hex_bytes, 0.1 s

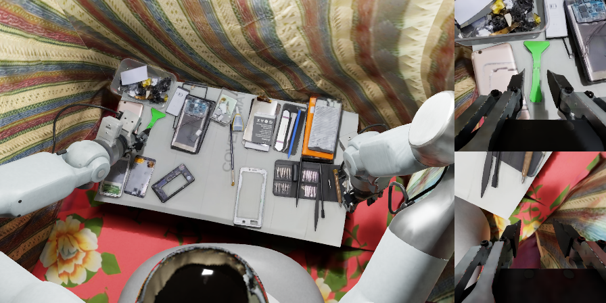R 327 1264 148, 16 96 -25, 92 -5 39, 44. L -244 1330 380, 27 82 50, 88 0 -47, 30. Camera 1369, -1 97 23, 100 1 0

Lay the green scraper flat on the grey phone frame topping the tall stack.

80080080080080080082E7F5809827800800800AB5
